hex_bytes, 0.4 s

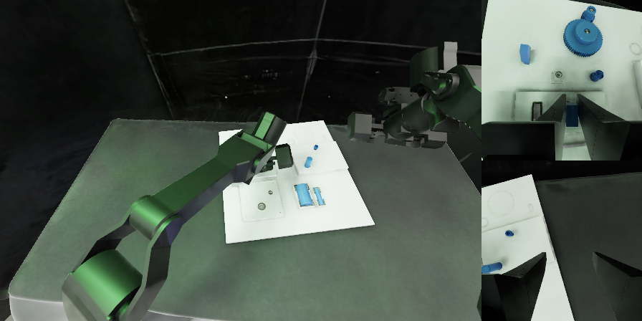R 327 401 338, 7 91 41, 98 0 -18, 51. L 28 495 340, 10 83 55, 98 -17 9, 10. Camera 540, -3 82 58, 100 4 0

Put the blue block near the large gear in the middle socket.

7FC8008038008008006A77DD7CF7F5800800800FFF
